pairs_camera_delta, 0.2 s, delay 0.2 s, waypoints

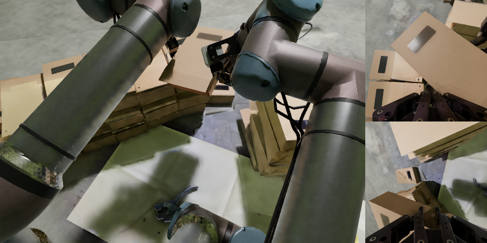R 109 -134 656, -22 18 96, -27 93 -23, 30. L -27 -199 698, 22 48 85, 35 78 -52, 1. Camera 871, 0 -58 -81

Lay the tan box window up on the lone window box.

R: position x=+13 y=-19 z=+9 rotation rx=-0.2 ry=+0.4 rz=+1.1 grip=+1 | L: position x=+14 y=-18 z=+7 rotation rx=+0.4 ry=-0.8 rz=-1.0 grip=-1
